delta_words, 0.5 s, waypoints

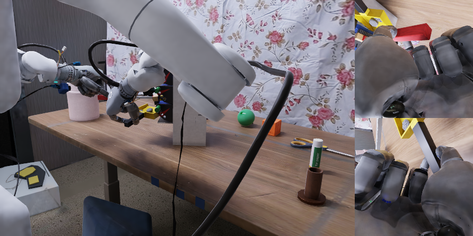R -147 298 961, 36 65 67, 86 6 -51, 16, tips -54 -155 227, -53 -178 227, -25 -142 131, -7 -151 124, 12 -154 121. L -219 236 1056, 63 78 -3, 6 -1 100, 14, tips -51 153 224, -51 176 225, -20 145 129, -1 149 123, 18 154 119. Camera 394, 0 28 96, 100 0 0

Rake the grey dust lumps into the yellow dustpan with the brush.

R left 3 tipaway 0 close 16i500500500m500500500r500500500 L left 15 down 1 away 4 tipaway 0 close 14t500500500
